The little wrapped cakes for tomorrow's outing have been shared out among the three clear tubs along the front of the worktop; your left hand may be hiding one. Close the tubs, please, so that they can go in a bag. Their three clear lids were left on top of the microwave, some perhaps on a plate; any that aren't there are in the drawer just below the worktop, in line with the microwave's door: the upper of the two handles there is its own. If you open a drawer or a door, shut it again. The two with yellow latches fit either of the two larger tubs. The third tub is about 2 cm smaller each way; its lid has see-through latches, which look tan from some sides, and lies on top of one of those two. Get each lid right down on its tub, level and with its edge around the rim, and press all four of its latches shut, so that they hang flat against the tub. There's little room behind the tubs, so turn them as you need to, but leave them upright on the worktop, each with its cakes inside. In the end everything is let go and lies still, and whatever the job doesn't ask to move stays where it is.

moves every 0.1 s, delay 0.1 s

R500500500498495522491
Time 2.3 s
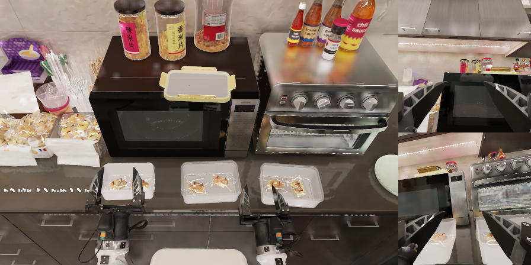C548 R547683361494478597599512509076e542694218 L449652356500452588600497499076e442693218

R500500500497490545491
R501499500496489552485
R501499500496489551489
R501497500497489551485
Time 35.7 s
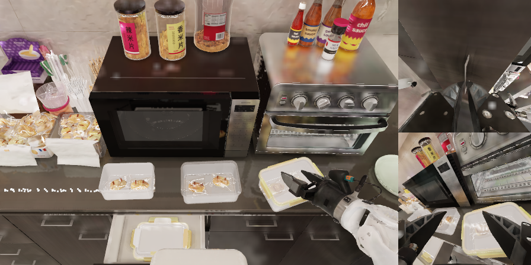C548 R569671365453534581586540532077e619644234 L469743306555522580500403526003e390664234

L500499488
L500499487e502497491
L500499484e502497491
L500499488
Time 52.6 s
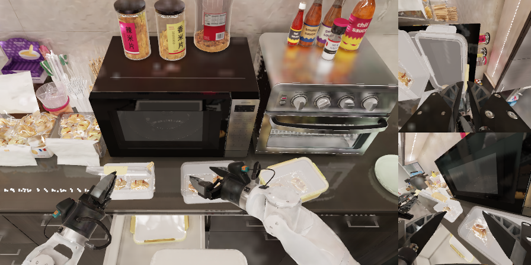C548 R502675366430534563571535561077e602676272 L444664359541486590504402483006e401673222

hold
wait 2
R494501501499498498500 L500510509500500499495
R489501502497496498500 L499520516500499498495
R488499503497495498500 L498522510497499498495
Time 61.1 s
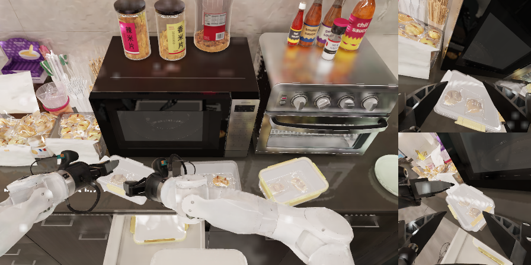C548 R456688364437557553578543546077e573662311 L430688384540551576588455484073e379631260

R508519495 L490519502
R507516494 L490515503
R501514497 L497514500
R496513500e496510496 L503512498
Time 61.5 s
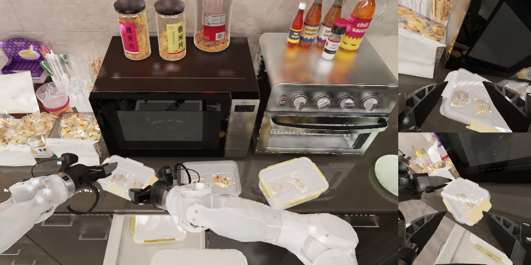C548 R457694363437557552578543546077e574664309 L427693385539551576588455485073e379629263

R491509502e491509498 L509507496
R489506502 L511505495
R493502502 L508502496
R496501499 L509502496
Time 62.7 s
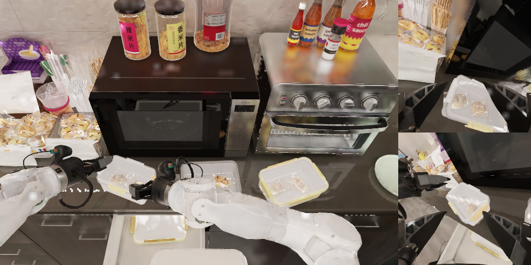C548 R459684362437558552578543546077e576663309 L425684385540552576588455484074e379631260

hold
hold
R504505495494505503494 L499491495501500499500
R508509491489510506494 L499483490503500499500
R509511487487512507491 L498483488506502498500
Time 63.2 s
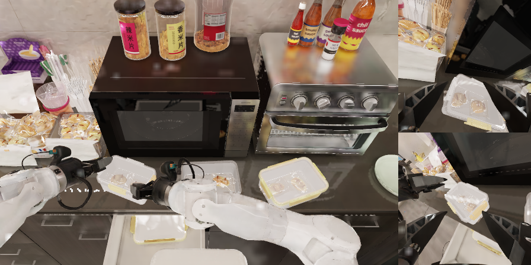C548 R462687360439559552579551533070e577666307 L425680382541549577587455482074e379636255

R510510488487512507494 L498490487508503497500
R509510487487512507491 L495495487509503496500
R510510488487512507493 L496496487509503496500
R509512487487511507491 L495497486509503497500
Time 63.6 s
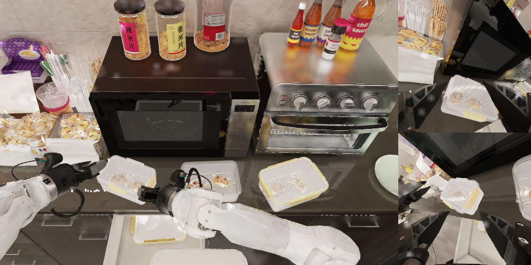C548 R465690356442563552577562511061e577671304 L424678378547539580584453473074e380644247

R509513489487512506494 L496496486510504497500
R507515489487512506492 L495497486510504497500
R505516488488512507494 L494498486509503497500
R505520488488513507492e497519482 L494498487509503496500
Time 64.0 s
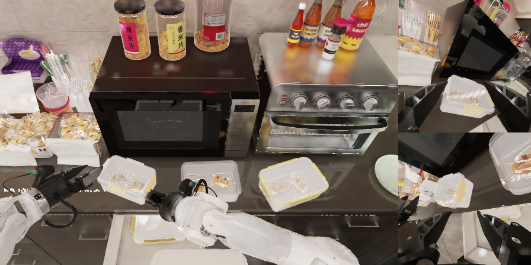C548 R469698351446567551569570482050e577678298 L422676371554523581580454460074e383651239

R504522488488513506495 L494498487509503496500
R502526489488513506494 L494500486508503497500
R501528490489514506500 L494499485508503497500
R499533490489514506500 L496500492505502498500
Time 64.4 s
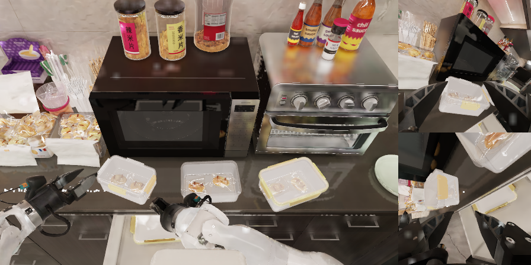C548 R470706348449570551558571461043e575684292 L421675366558511581576456452074e385653235

R497536490489514505500 L497502498
R498525493493509503500
R498524493494508503500
R498530494492512504500
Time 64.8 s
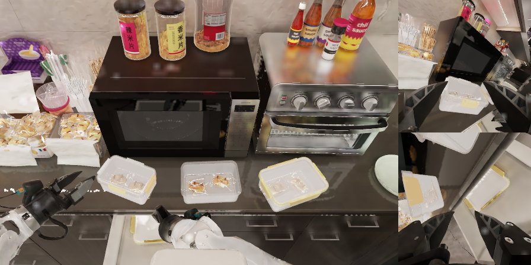C548 R469717346453572551546569444043e572690285 L420676365558510581575456451074e385654234

R498526493493509503500e490513482
R498525493494509503494e489513480
R498530494492513504494
R499525493493509503500
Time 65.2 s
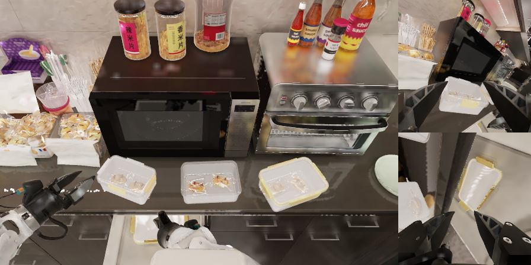C548 R468730342457576550531564430038e567695278 L420676366558510580575456451074e385654234

R499522495494508503500
R499523496494510503500
R498526493493509503500
R499514497496505502500e490506485
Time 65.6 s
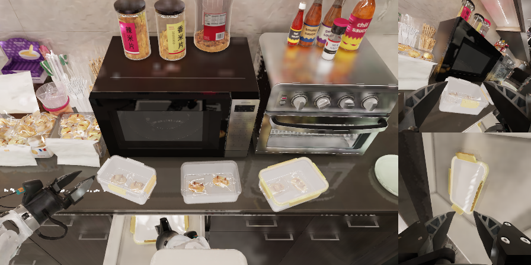C548 R468738341459577549520560422038e563698272 L420676366558510580575456451074e385654234

R500511498497505501500e490506486
R499512497497506502500
R499513496496505502500
R500511498497504501500
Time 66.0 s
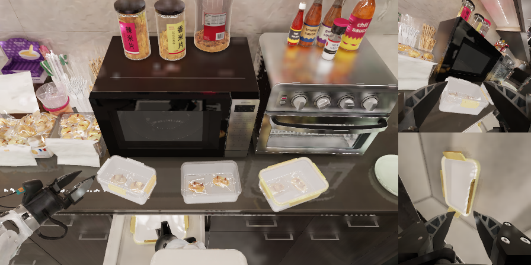C548 R467743340461579548513556418038e560700267 L420676366558510580575456451074e385654234

R500508499498503501500
R500508498498503501500
R499507499498503501500e491503488
R499507498498503501500e490504487
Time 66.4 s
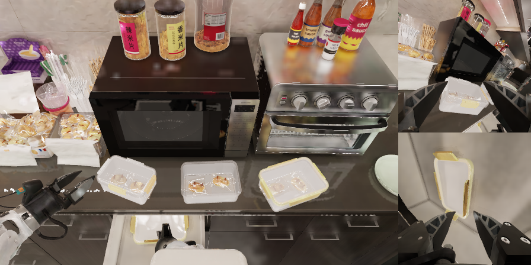C548 R467746339462579547509554416038e558700265 L420676366558510580575456451074e385654234

R500506497498503501500
R501503499
hold
hold
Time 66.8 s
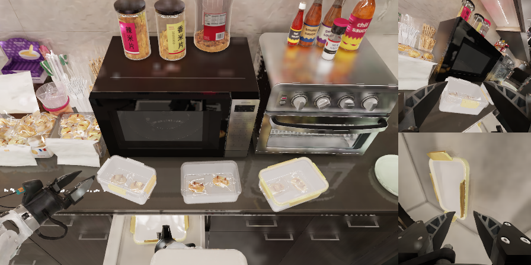C548 R467747339463580547507553416038e556701263 L420676366558510580575456451074e385654234

hold
R499508506
R498516511
R499518512
R499516512
R499512510
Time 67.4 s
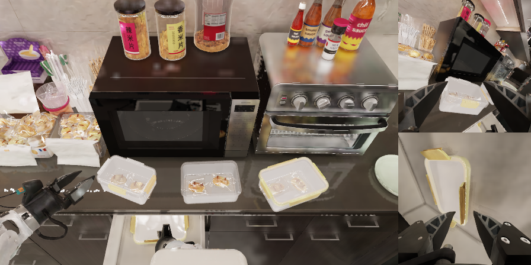C548 R467754343463580547507553416038e554701263 L420676366558510580575456451074e385654234

R499509509
R499504506500500500463
R500501503500500500463
R500499501500500500477
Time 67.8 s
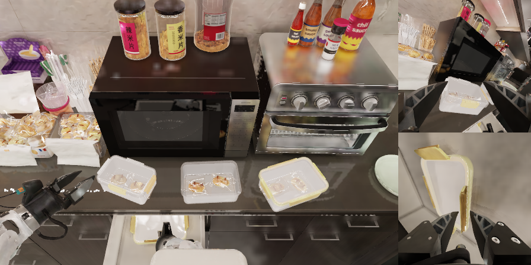C548 R466756345463580547507553416008e552701264 L420676366558510580575456451074e385654234

R500499500500500500494
R500499500500500500494
R500500500500500500494
R500483496
R502466493
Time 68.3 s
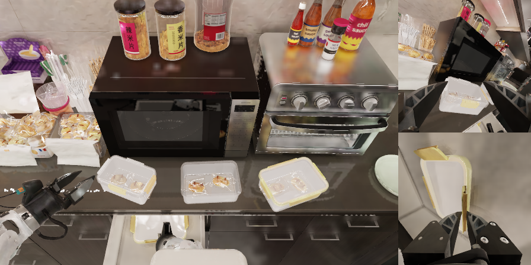C548 R467755344464581547507552415007e553701264 L420676366558510580575456451074e385654234

R499457487
R498459482e502502491
R497462477e499502486
R498462476
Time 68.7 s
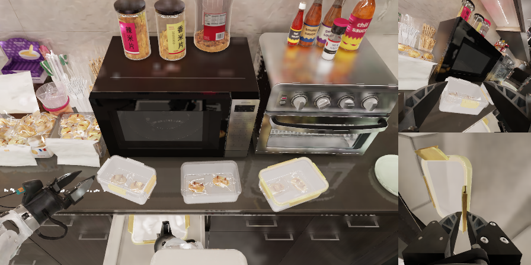C548 R468737336464581547507552415007e555701263 L420676366558510580575456451074e385654234

R498476486
R497491496e499501496
Re498501497
hold
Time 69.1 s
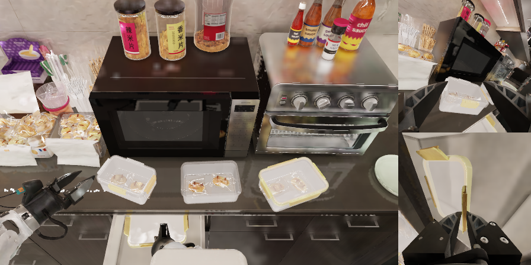C548 R467733334463580547507553416007e555701261 L420676366558510580575456451074e385654234

hold
hold
hold
hold
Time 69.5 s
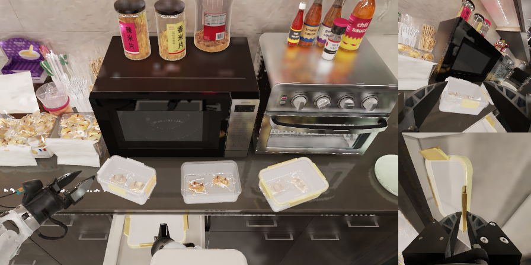C548 R467733334463580547507553416007e555701261 L420676366558510580575456451074e385654234

hold
hold
hold
hold
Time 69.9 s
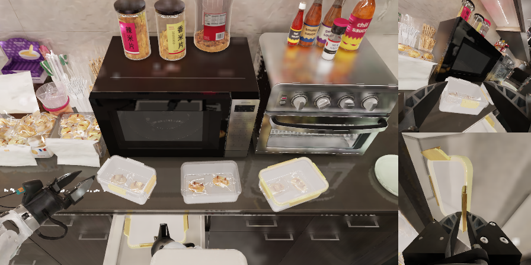C548 R467733334463580547507553416007e555701261 L420676366558510580575456451074e385654234

hold
hold
hold
hold
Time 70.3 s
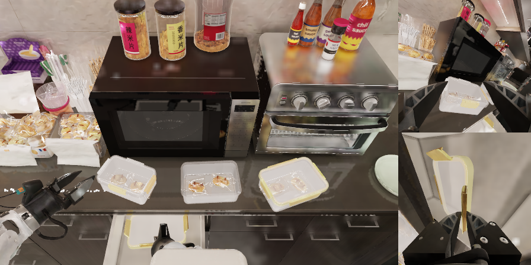C548 R467733334463580547507553416006e555701261 L420676366558510580575456451074e385654234

hold
hold
hold
hold
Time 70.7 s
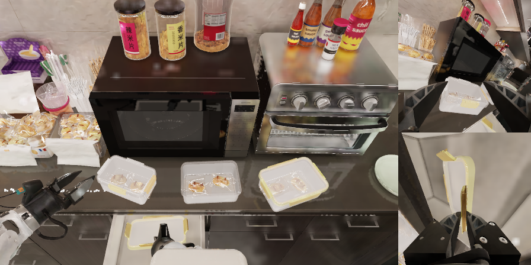C548 R467733334463580547507553416006e555701261 L420676366558510580575456451074e385654234

hold
hold
hold
R503488490501496507496
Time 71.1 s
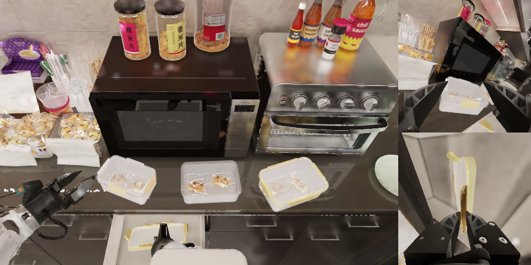C548 R467733334463580547507553416005e556701260 L420676366558510580575456451074e385654234

R506477481502491513496
R506483486501494509496
R506482487502495509496
R505475481503491513496
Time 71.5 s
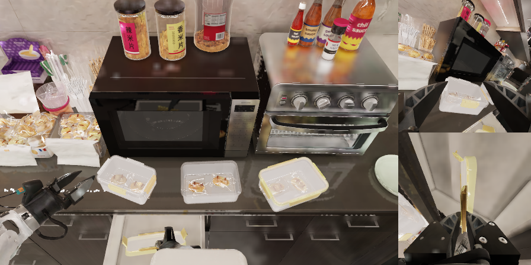C548 R468725328446572544508557418005e564701253 L420676366558510580575456451074e385654234

R506484486501494508496
R506482487501495509496e514496480
R506476480502491513496e521492473
R507484487502495508496
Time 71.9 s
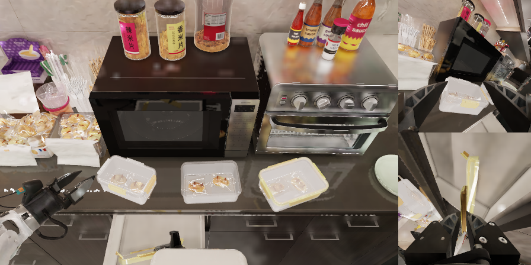C548 R470716320430560538508560421005e573698245 L420676366558510580575456451074e385654234

R507482490503495508496
R505473484504492513496
R509470486506492513496
R509470489508493513496
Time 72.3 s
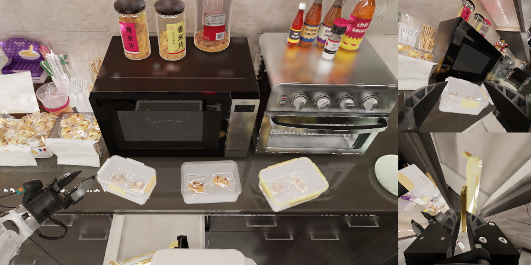C548 R472707315418546534506566425005e580695239 L420676366558510580575456451074e385654234

R509468495510494513496
R508469497511494512496
R508467501513496511496
R508467503513497511496
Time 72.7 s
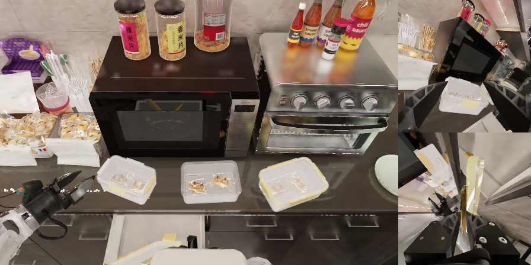C548 R475693314409525533499579438005e587690235 L420676366558510580575456451074e385654234

R507466504514496511496
R508467505514496511496
R509471507513499510496e499500497
R510474508513500509496e496501496
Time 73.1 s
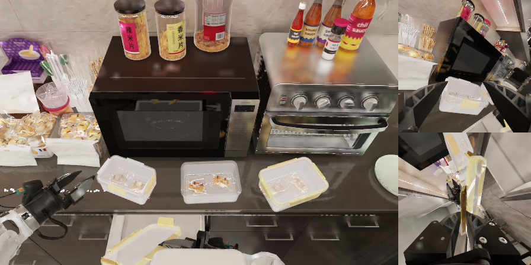C548 R478677316405501530487590458005e589688234 L420676366558510580575456451074e385654234

R511477510512502507496
R512480513511504505496
R512483513511506504496
R513486515510508503496
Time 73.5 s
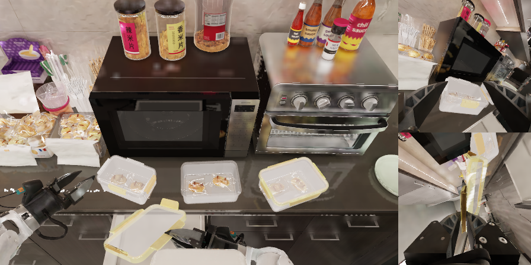C548 R483669321407489536479595475005e588689232 L420676366558510580575456451074e385654234

R515490517509510501496 L512501498
R516492518509512500496 L525501497501501500500
R517495519508514500496 L532502496
R518497520507515499496 L531502496501502499500
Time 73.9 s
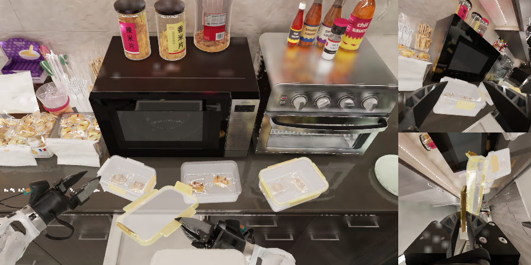C548 R489667328414484548477597490005e585689228 L428676365559510580575457450074e386655234

R519499522506516498496 L531501496
R519499522506517497496 L530501496501502499500
R519500522506518497496 L531500496
R518500522506517498496 L531502497501502499500
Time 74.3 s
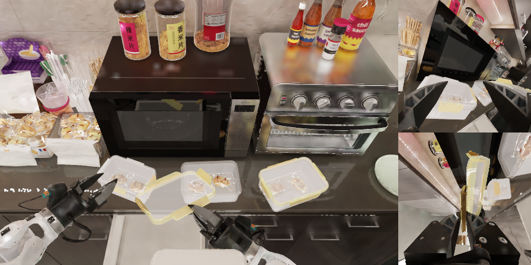C548 R497667337428483567481598505005e579690223 L439676363561508579573457448074e386656234

R518501521506517498496 L532501496501503499500
R518503522506517497496 L531501496501502499500e502507504
R510502512503509499496 L519500497e503507501
R508501510503508499496 L516500497
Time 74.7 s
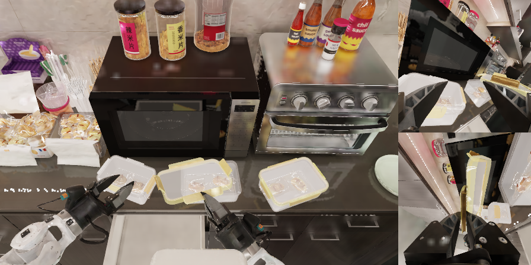C548 R504668345442480579486598515005e573692221 L451677362563506577571456445074e386657236

R511500513504511498496 L517500499501501499500
R511500513504511499496 L520500497
R506500507502506500496 L511501499
R504500506502504499496 L510500499
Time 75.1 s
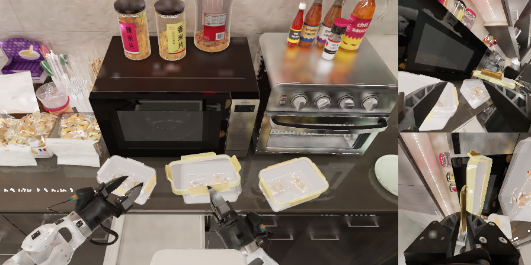C548 R508668350453477585491597521005e570693221 L456677361564505577570456444074e386658238

R505500507502505499496 L510500499
R505500507502505499496 L511500498
R504500506502504499496 L509500499500501500500
R505500506502504500496 L508500499
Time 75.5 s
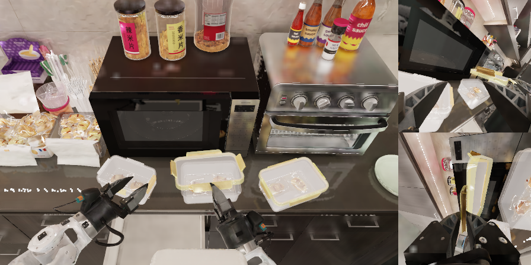C548 R510668352458475587495597525005e567694222 L460677361564505576570456444074e386658239

R505500505502505500496 L507500499
R504500505502505499496 L508500499501501499500
R502500503 L506500499
L502501500
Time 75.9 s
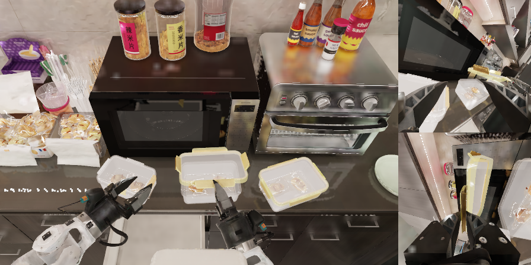C548 R512668354463474589497596527005e566695222 L463677360565503576569456442074e386658240

hold
hold
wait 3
R499512503 L504500504496504504500
R499524505 L509500508492509508500
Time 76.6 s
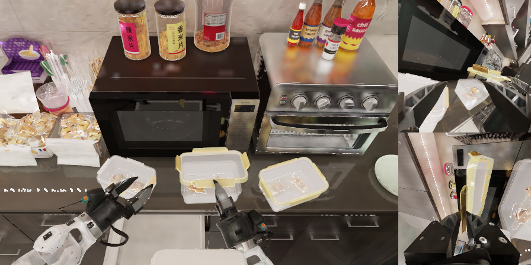C548 R512669355463473589497596528005e566695223 L464677361567507574568456442074e384656243

R499532506 L509498511492511510500
R499532506 L508500510492511509500
R499526504496501500496 L508501510492511509500
R500520502493501500496 L508501510491511510500
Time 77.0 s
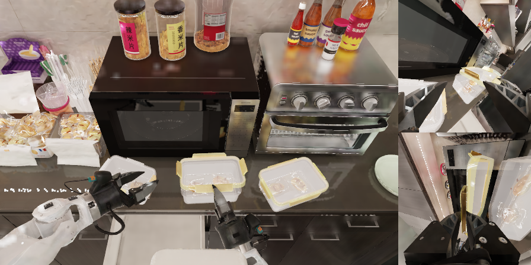C548 R512681357464475590497597526005e565695224 L468676365576524560564458436074e382651255

R500516497494500500496 L509501510491510509500
R500517495496500500496 L510500510492510508500
R500519495496500499496 L510500510492511508500
R500519496495500499496 L510499511492511508500
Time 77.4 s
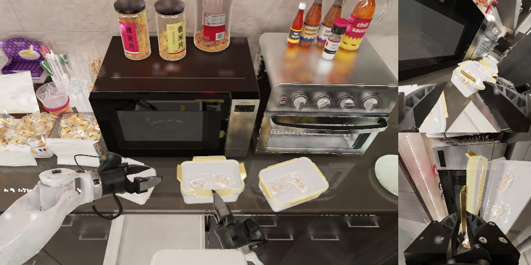C548 R512687356464481591497598520005e565695222 L471677369580542543559459431074e385655269

R500518496495500500496 L511499512492510507500
R499518497495500500496e495498494 L512500511492509507500e512494540
R499512504493500499496 L514502511494507506500e511488535
R499505510492500499496 L514504510495506506500
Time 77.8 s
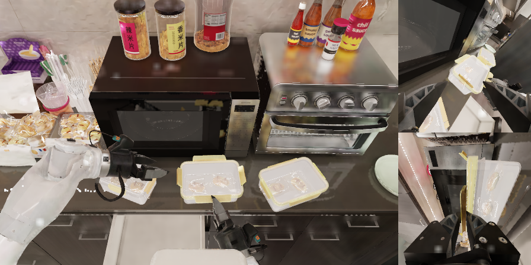C548 R512694356464490593498600510005e564695222 L477676373579555527554457428074e392657285

R500497513494500500496 L520507509496504503500
R499497513494500500496 L523505510
R500498508491499500496 L525508509
R501498502489497499496 L525505509e510496517
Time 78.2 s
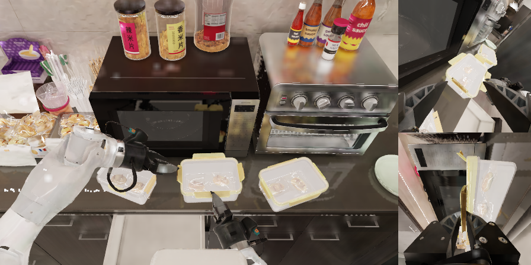C548 R512694360463502593498600497005e564696225 L486678377579557524553457427074e396655294

R503497499490493499496 L525505509e510494517
R505497499491490499496 L524506509
R508498499493488498496 L525507509
R509498499494486497496 L525505510
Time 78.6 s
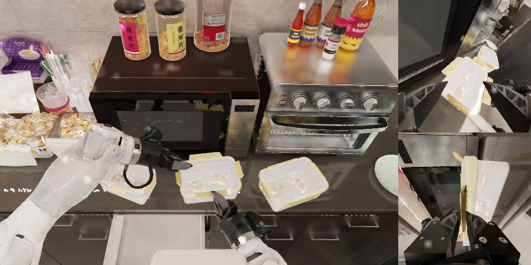C548 R513694359451513586500599485005e568696227 L495680381578557524553457427074e400654299

R507498500497492498496 L515503506e505490511
R506498501498493498496 L513503504e503486510
R504500499497490499496 L511505506
R508500501498491498496 L516506505
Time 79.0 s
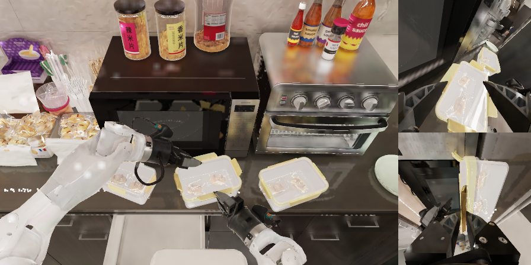C548 R514693359439518577504598481005e575695232 L501682383578557524554457427074e403652303

R505501501499495499496 L510501503
R502502501 L507501503e502488506
R500503500 L508502504e501485507
R500503500 L506504503
